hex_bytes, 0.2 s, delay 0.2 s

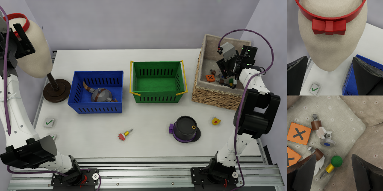R 435 800 668, -6 64 77, 84 -38 38, 58. L -457 513 528, -35 38 85, 92 -6 40, 73. Camera 941, 0 85 53, 100 0 0

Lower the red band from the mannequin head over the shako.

80080080080080080064F8107DF8428028107F13B2
